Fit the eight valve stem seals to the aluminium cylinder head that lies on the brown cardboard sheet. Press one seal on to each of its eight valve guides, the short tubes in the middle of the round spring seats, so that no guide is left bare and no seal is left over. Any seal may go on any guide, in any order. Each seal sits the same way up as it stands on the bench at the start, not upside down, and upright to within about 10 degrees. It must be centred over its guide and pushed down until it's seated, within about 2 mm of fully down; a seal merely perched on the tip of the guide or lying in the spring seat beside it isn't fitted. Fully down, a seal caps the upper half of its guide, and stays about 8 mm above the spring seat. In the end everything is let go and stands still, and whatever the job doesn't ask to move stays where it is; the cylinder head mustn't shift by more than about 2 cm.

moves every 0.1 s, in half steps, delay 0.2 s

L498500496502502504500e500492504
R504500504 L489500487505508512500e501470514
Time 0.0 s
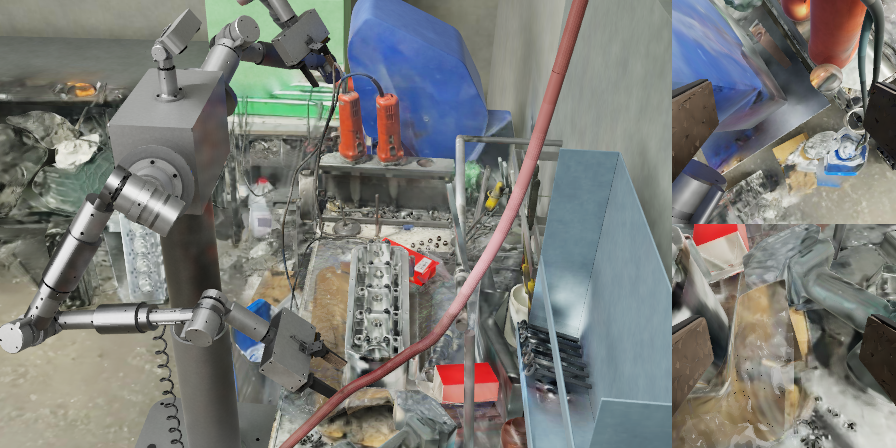C536 R499798523578562494491501400078e351772537 L488735752552585492439530427078e483739803

R504500504 L476504480512512523500e499442528
L460506478518512536500e494414539
L441506478517508549500e486396544
L426500481516498555500e476386545
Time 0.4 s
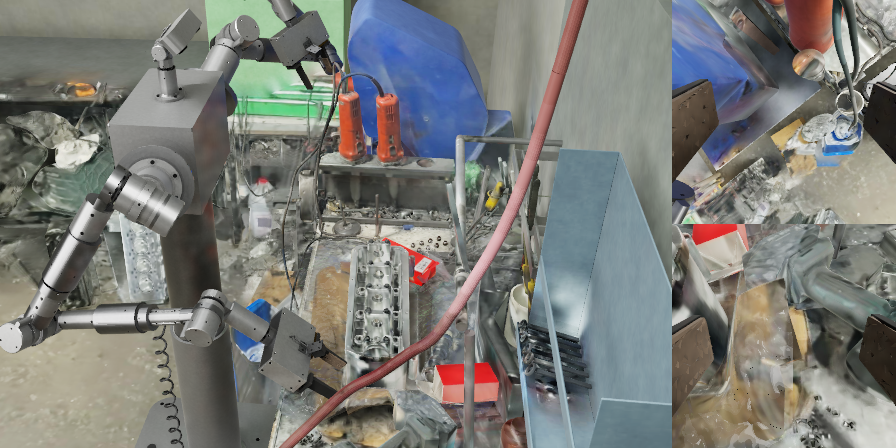C536 R499798523578562493491501400078e351772537 L483736749539592495430527434078e483730808

L418492480512486559500e466384540
L417482476506476560500e455392535
L427470469499470554500e451406529
L442464466496468545500e452422521
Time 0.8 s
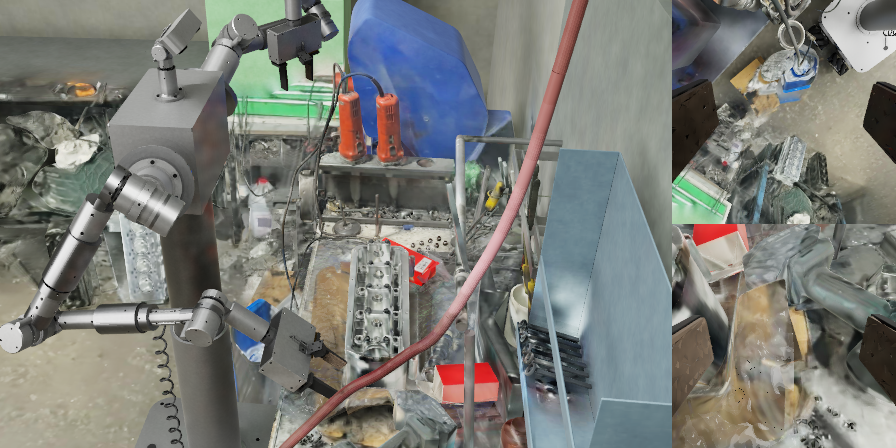C536 R499797523578562494491501400078e351772537 L466736744496600505426501432078e477706816

L463468468495470533500e459442514
L482480478496480519500e475468507
L497492492499492506500e492488503
L502498498
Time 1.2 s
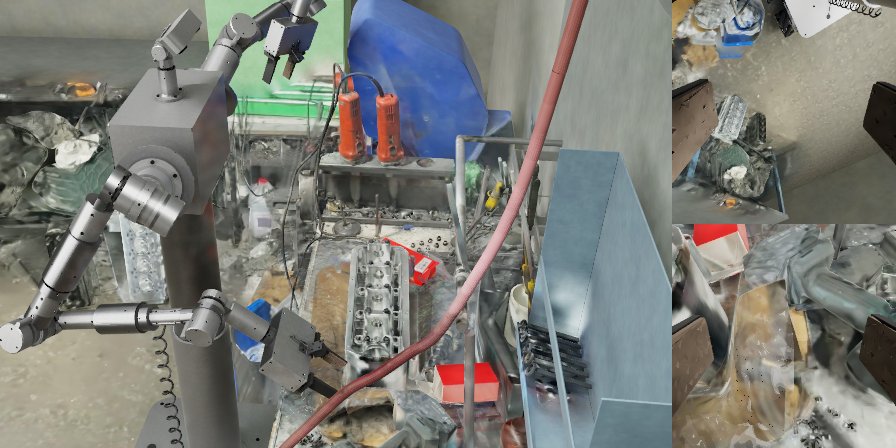C536 R499797523578562494491501400078e351772537 L454729737466594499446479419078e468691820

hold
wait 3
L504500496e506502497
L507502485498496498500e508498495
L509508471497492494500e511492493
